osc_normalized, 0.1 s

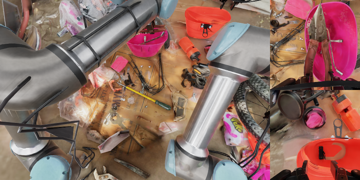R 816 -475 217, -1 0 -100, 16 99 0, 50. L 638 -63 241, -1 -21 -98, 99 -12 2, 38. Camera 84 -6 764, 39 4 -92, 2 -100 -3

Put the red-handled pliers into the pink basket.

[0.000, 0.000, 0.000, 0.000, 0.000, 0.000, -0.14, 0.019, -0.004, -0.007, -0.002, 0.003, 0.007, 1.00]
